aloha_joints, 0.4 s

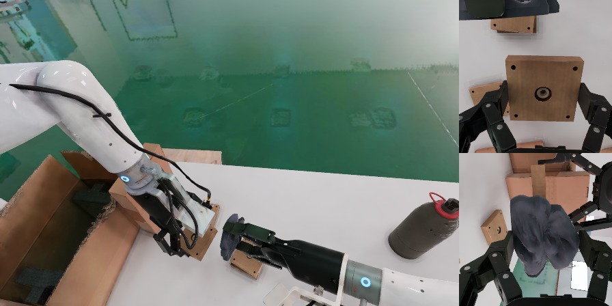R joints 63 -63 -67 53 -30 -50 -115, 409 138 178, 21 95 -25, 11 23 97, 73. L joints -118 51 103 -64 71 78 -6, 392 227 155, -5 -21 -98, -97 25 -1, 79. Camera 215 31 712, 61 24 -75, 24 -96 -12
[-2.055, 0.886, 1.790, -1.124, 1.234, 1.358, -0.105, 0.83, 1.105, -1.104, -1.162, 0.918, -0.528, -0.868, -2.005, 0.78]

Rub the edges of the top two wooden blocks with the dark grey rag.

[-2.017, 0.904, 1.790, -1.089, 1.279, 1.342, 0.124, 0.40, 1.369, -0.890, -1.452, 1.245, -0.627, -0.674, -1.452, 0.35]
